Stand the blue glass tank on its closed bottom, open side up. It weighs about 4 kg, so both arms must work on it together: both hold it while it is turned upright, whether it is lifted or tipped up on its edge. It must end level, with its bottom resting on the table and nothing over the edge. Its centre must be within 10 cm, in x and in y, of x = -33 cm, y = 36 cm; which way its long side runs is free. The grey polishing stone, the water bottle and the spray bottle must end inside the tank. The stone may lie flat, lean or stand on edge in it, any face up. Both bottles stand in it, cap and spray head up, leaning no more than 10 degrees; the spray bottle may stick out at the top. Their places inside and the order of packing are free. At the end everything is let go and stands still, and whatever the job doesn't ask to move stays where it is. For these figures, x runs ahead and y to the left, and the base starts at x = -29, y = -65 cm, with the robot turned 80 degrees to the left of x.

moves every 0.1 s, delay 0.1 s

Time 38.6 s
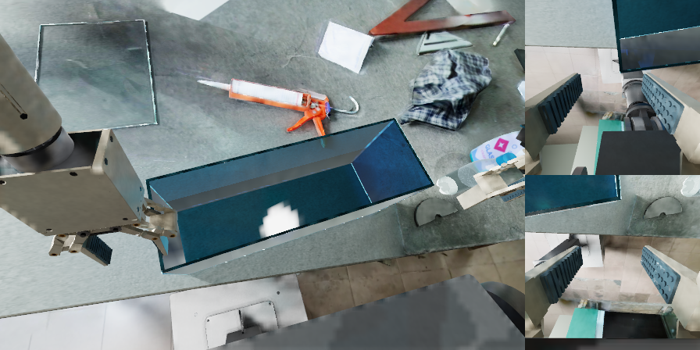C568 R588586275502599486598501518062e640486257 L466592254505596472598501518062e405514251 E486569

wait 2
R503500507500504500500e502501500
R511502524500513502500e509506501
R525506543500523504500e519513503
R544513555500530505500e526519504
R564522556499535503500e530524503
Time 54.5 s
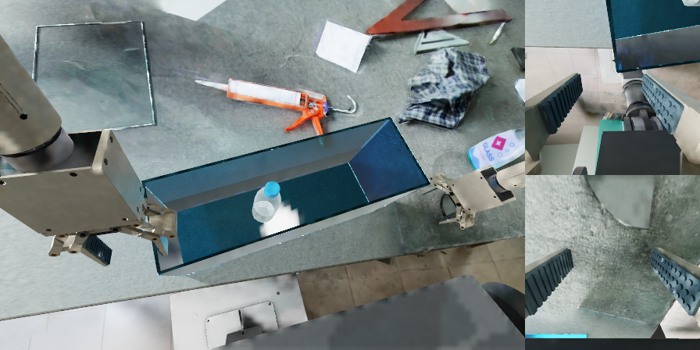C567 R630657293500600500535500406077e645513291 L467589256505596472598501518062e406511253 E486569

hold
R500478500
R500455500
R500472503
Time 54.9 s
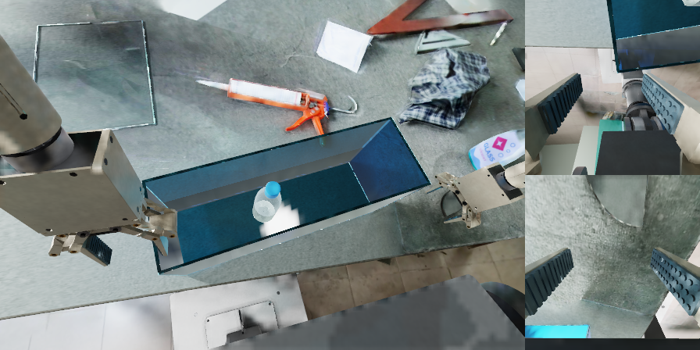C568 R628650292500600499535499406077e644512287 L466592254505596472598501518062e405514251 E486569

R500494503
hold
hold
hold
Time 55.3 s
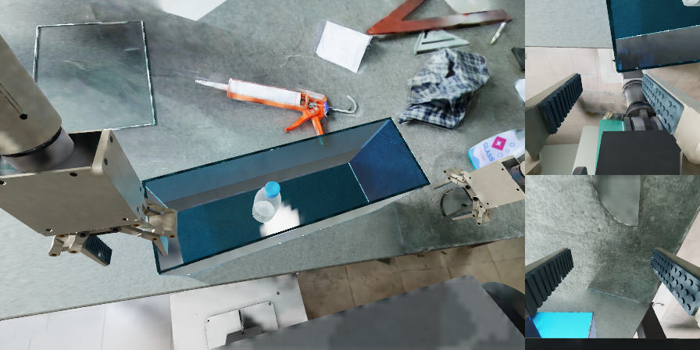C567 R630646293500600500535500406077e649505281 L467589256505596472598501518062e406511253 E486569

R506501503501499500500e504501498
R521503511501498499500e518507489
R538504517500497499500e533513480
R545505517e537517473
R541505510500499501500e533518474
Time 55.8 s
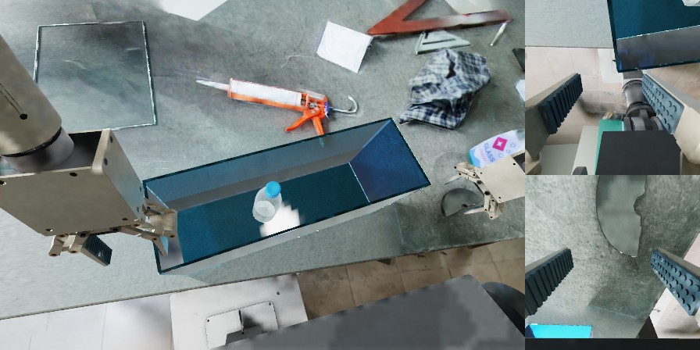C567 R645647299501600500538500408077e657509276 L467589256505596472598501518062e406511253 E486569

R527504505e521512482
R509502502e507505493
hold
hold
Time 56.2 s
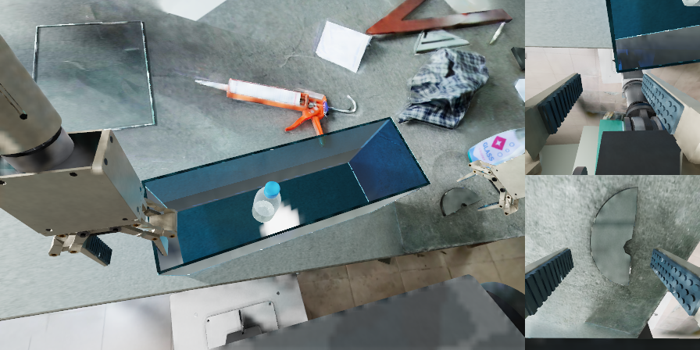C567 R652648300500600500539500408077e664513271 L467589256504596472598501517062e406511253 E486569

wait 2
R500505501e500503504
R500517501e499510513
R501525500e499516518
R501520498e499513514
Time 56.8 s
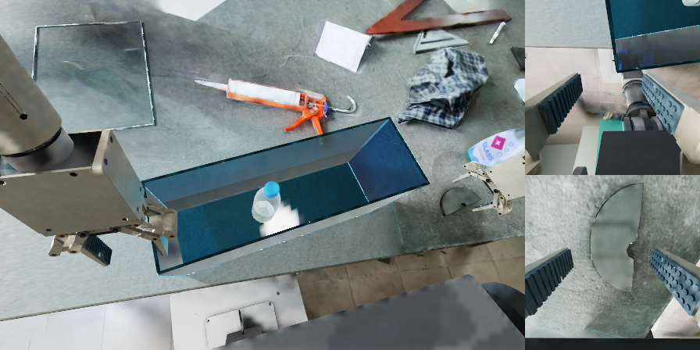C567 R652655301500600501539500408077e664516274 L467589256505596472598501518062e406511253 E486569

R501509498e499506506
R501502499
hold
hold
